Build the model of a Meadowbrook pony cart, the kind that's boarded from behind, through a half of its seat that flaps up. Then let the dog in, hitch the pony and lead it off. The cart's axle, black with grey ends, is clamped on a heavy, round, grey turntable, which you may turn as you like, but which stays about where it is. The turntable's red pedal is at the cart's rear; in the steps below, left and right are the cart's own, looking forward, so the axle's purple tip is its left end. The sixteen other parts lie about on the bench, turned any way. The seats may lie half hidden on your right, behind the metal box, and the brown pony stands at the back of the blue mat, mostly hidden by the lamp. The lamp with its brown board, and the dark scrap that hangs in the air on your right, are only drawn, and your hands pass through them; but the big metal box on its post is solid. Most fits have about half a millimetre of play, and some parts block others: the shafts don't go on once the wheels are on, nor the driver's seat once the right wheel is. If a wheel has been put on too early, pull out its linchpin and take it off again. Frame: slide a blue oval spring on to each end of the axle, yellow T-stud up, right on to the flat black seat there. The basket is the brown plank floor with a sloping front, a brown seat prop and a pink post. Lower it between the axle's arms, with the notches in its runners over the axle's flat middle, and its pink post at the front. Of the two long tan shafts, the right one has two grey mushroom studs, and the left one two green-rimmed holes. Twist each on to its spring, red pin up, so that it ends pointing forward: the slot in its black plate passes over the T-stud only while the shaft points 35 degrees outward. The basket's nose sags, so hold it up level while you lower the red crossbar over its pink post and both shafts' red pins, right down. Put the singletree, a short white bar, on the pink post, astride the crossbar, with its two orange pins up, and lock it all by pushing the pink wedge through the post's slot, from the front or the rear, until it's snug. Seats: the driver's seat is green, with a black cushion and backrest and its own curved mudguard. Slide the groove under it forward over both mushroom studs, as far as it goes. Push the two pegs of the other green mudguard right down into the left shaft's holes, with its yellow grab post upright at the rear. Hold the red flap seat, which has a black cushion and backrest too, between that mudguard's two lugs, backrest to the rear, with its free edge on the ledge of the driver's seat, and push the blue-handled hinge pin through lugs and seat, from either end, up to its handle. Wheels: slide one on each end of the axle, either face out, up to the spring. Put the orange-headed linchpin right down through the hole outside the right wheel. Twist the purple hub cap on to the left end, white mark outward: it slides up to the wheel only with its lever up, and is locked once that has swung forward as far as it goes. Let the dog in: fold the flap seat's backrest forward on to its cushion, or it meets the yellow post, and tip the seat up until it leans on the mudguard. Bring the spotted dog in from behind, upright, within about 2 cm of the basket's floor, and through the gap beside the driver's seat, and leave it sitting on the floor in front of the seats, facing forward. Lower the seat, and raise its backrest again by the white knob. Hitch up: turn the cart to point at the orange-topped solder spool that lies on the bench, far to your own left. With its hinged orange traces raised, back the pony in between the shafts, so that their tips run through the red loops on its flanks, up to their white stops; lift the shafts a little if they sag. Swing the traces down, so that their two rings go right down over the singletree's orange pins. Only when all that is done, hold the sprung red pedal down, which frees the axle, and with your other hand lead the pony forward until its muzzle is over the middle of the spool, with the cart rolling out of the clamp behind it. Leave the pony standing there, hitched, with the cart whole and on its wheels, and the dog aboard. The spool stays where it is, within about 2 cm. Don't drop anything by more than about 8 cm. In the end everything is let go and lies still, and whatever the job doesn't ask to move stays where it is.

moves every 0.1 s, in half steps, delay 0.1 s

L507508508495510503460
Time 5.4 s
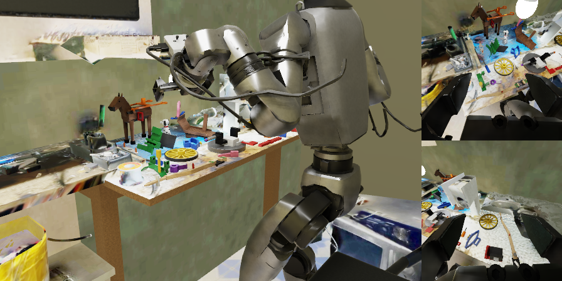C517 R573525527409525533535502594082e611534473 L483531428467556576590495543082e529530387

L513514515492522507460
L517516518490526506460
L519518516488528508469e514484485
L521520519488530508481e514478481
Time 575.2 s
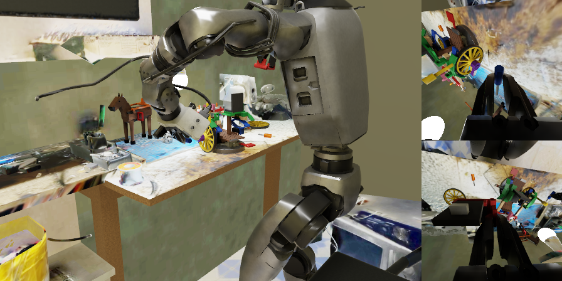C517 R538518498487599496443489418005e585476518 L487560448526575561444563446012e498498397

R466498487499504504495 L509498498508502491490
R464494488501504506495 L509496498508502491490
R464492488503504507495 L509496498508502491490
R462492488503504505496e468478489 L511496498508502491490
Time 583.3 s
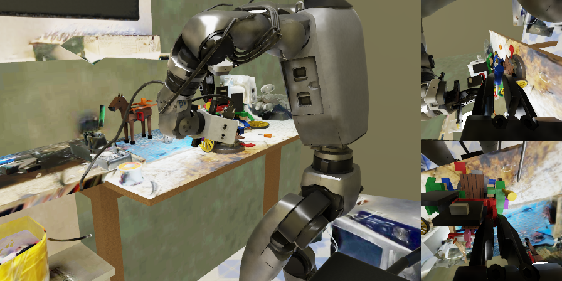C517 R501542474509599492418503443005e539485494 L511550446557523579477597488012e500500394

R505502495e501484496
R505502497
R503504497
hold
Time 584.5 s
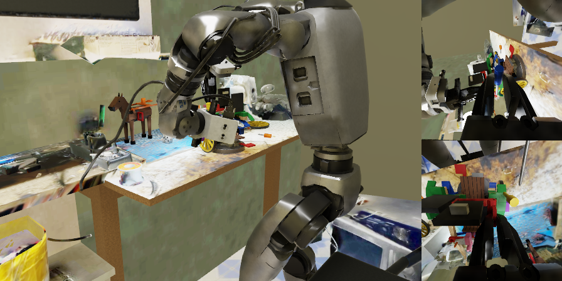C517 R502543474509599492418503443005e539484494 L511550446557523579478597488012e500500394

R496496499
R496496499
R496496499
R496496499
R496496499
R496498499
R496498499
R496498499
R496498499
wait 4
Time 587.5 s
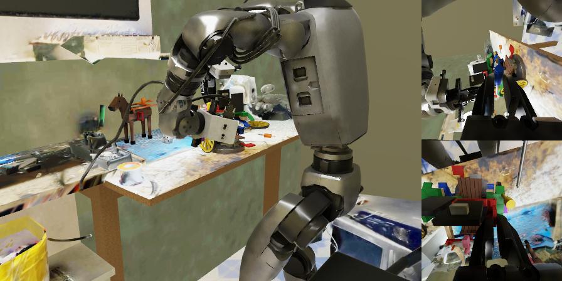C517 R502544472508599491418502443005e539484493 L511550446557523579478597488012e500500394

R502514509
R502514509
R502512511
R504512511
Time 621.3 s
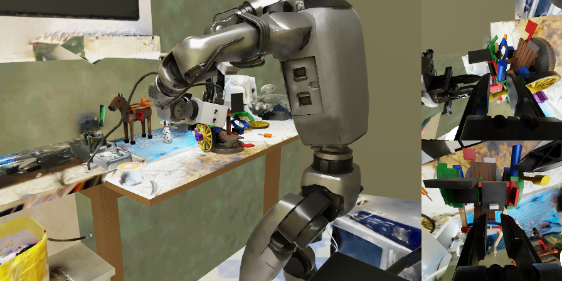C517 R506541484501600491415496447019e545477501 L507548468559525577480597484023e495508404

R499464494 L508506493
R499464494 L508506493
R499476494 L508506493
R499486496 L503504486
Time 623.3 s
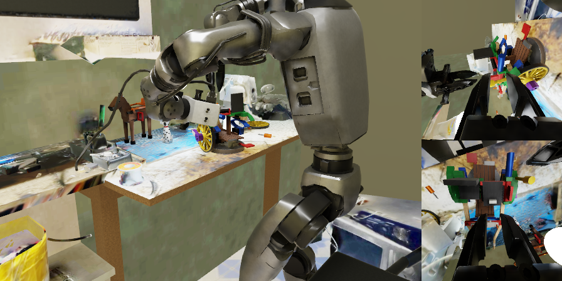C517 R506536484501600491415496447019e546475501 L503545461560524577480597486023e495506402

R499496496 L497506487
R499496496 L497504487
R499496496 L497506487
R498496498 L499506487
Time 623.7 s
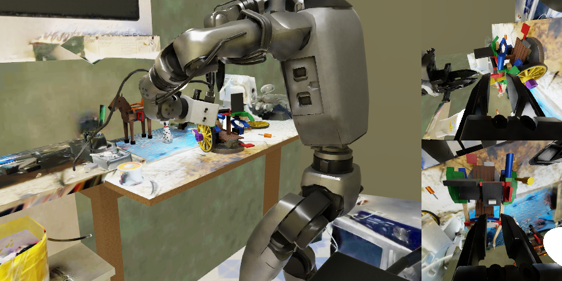C517 R506535483501599490415496447019e546475501 L502545460560524577480597486023e495505402

R500498498 L499506487
L500506490
L500508492
L502508492
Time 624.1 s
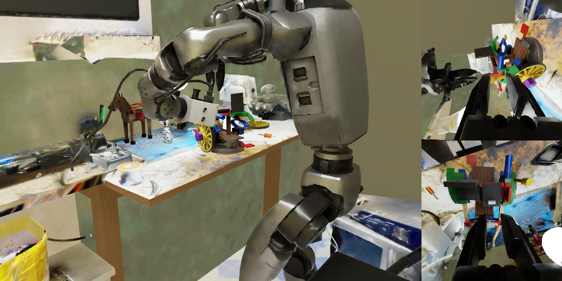C517 R506535483501599490415496447019e547474501 L502545459560524577480597486023e495505402

L502508492
L503506495
L504508493
L504508493
L504508493
L503508495
L503508495
L501508494
L501508494
L503508495
R501490504500498500511 L503508495
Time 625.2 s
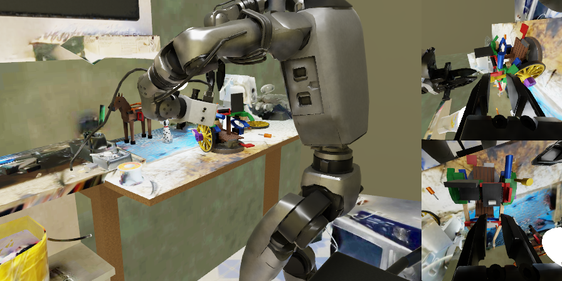C517 R506535483501599490415496447019e547474501 L501545459560524577480597486023e495505402

R504478509502496500511 L503508495
R508470512502494502507 L503508495
R510468510502494502500 L504508493
R513472507502492500500 L503508495
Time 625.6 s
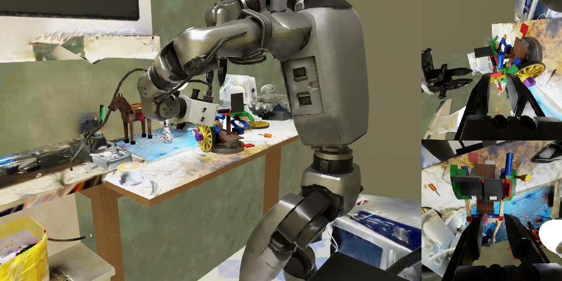C517 R506531485500600491416495446029e548472502 L501545459560524577480597486023e495505402

R511472506502492500500 L503508495
R510470508502492500500 L503508495
R509478506 L505508495
R511480506502494500500 L505508495
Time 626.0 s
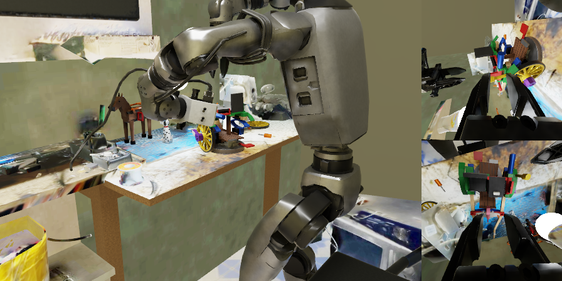C517 R508526487499600492418495443030e552469503 L501545459560524576480597485023e495505402

R512480509502492502500 L503506495
R514476513502492502500 L503506495
R513476515503490503500 L503506495
R513474517505490503500 L503506495
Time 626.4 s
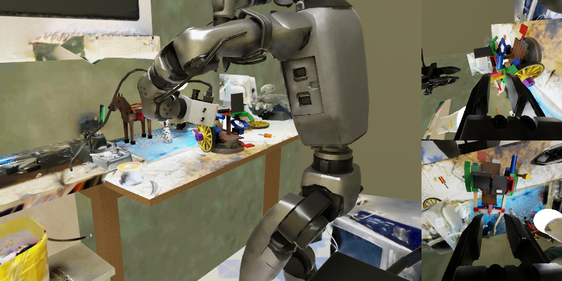C517 R510522489497600492420493441030e555467504 L501545459560524576480597485023e495505402

R515474517505490503500 L501506496
R515476517505490503500 L501506496
R510486510504492501500 L501506496
R511490515506490501500 L503504497
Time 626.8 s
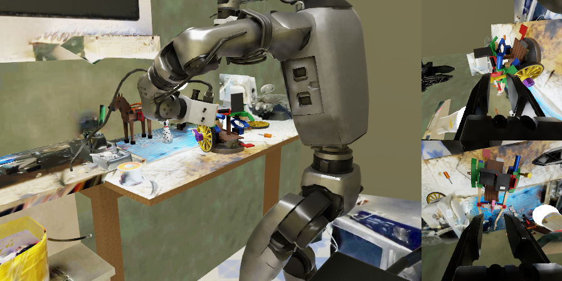C517 R512517492495600494422492437030e558466506 L501545459560524576480597485023e495505402

R516492520505488503500 L503504497
R519490527507488506500 L503504497
R521492527507486506500e525488505 L501504496
R519494525509486504500e524488503 L501504496
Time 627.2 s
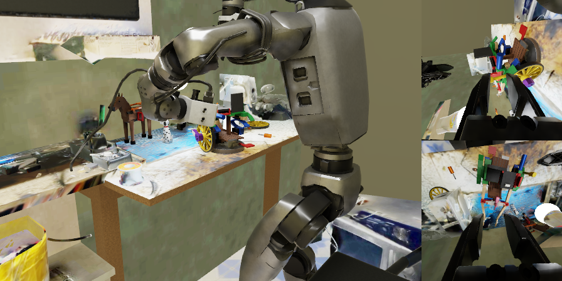C517 R514515495493600496426491434030e561465507 L501545459560524576480597485023e495505402

R522496529507486504500 L501504496
R518500522506490501500 L502504498
R518502522505488503500 L502502498
R520506523508488502500
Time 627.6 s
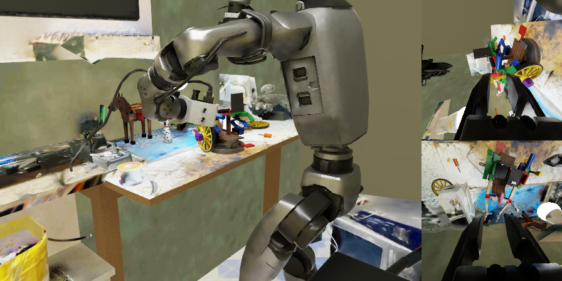C517 R517513499489599498430491429030e566464508 L502545459560525576480597484023e495505402

R522506529507486504500
R522508529507486504500
R522506529507486504500
R521506527507486504500
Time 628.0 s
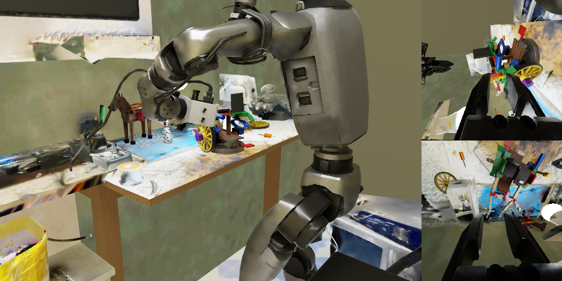C517 R521513504485599501436491424030e571464510 L501546459560525576480597484023e495505402

R515506517506488501500
R515506517506488501500
R516506520505488503500
R521506527505486503500
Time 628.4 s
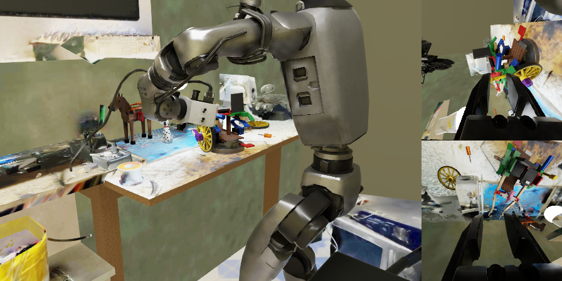C517 R524513508482598502441491420030e574465512 L502546458560525576480597484023e495505402

R521506527507484504500
R521506527507484504500
R520504529507486506500
R514504519506490501500
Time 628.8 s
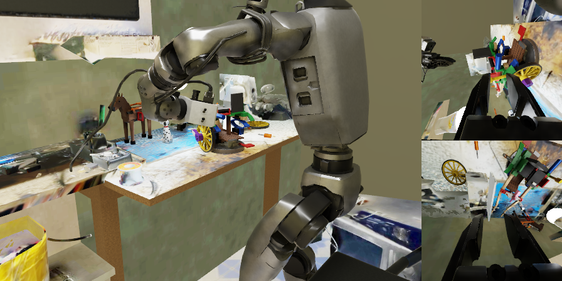C517 R527514512478598504447491415030e579467513 L502546458560525576480597484023e495505402

R514504519506490501500
R516506522505488503500
R521506527507486504500
R520506529509486504500
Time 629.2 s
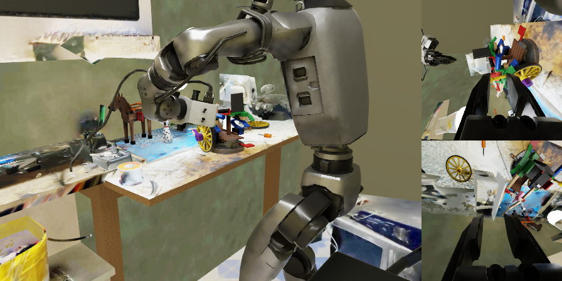C517 R530514516475597505453492412030e582469514 L502546458560525576480597484023e495505402

R518504529507486504500
R520504529507486504500
R514504521505490503500
R512510519505490503500
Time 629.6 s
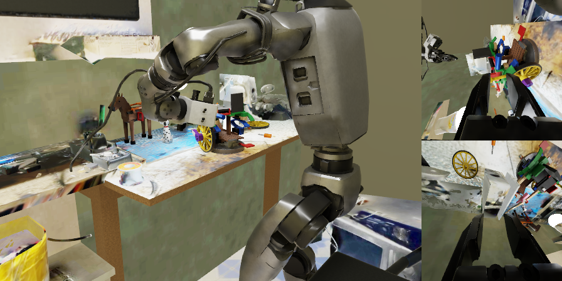C517 R533514520472596506458493409030e585471515 L502546458560525576480597484023e495505402

R512516519505490503500
R517520524507490504500
R517518524509488504500
R515518524509486504500
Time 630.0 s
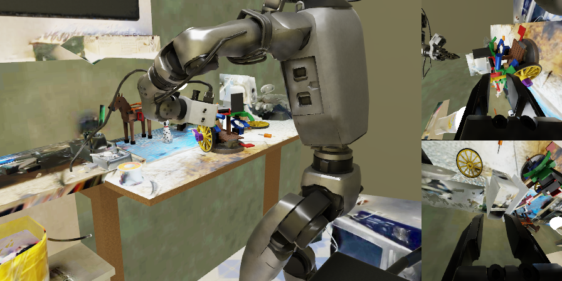C517 R536517524469595506463493407030e589474516 L502546458560525576480597484023e495505402

R515518524509486504500
R512516521510488502500
R508518518508492502500
R505526513506494501500
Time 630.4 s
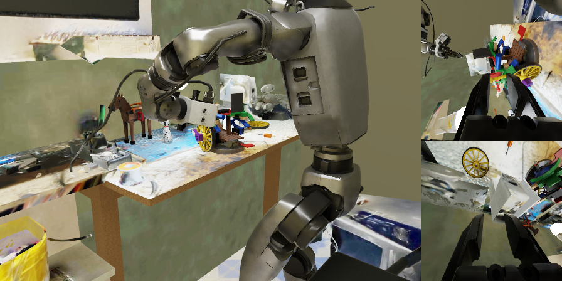C517 R539520527466594507469496405030e592477517 L502546458560525576480597484023e495505402

R508532512504494501500
R504532511505494503500
R503532513505494503500
R503532513505496503500
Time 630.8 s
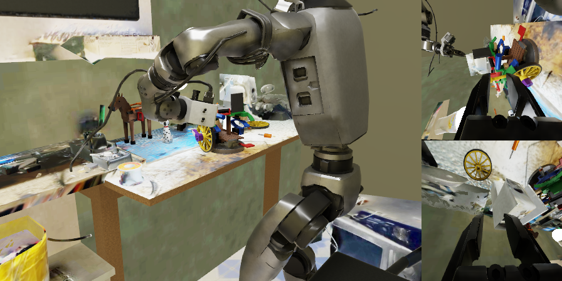C517 R540525528465594506471495404030e593479517 L502546458560525576480597484023e495505402

R501532513506496501500e509500498
R502522509506496501500e505496497
R507528508
R509538506
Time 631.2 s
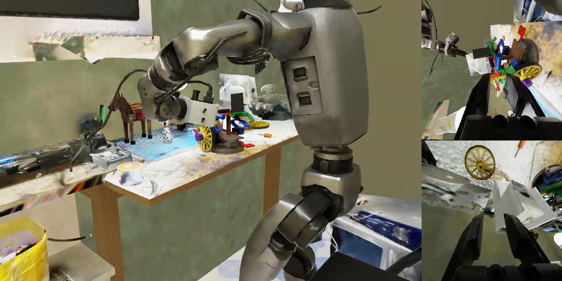C517 R540529529463593507473497404030e595480517 L502546458560525576480597484023e495505402

R507540508502498498500
R506538510504496501500
R506536510504496501500
R506536510504496501500
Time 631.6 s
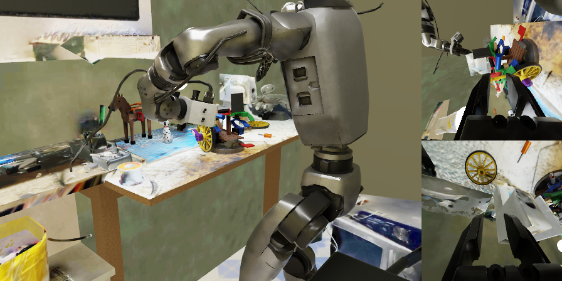C517 R541536530462592507474497403030e596481517 L502546458560525576480597484023e495505402

R507538508
R505528505
R505528507504496499500
R505532505
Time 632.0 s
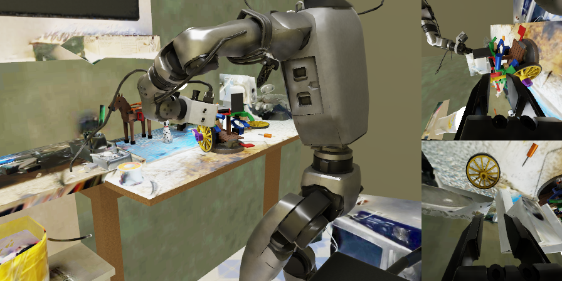C517 R542540531462592507475497403030e597483517 L502546458560525576480597484023e495505402

R507538506504496499500
R505538505502494500500
R505538505502494500500
R505538507
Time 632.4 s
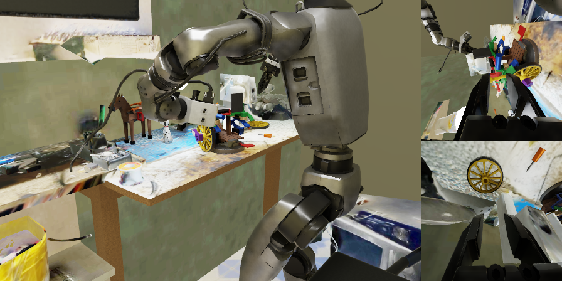C517 R543545532461592507477498403030e597484517 L502546458560525576480597484023e495505402

R505534507504496501500
R505528505
R505526505
R505526503
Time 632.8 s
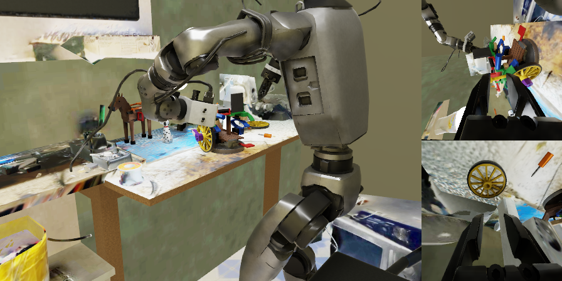C517 R543550533460591508478499402030e597486518 L502546458560525576480597484023e495505402

R505528503
R505526503502496498500
R505524503
R505522503
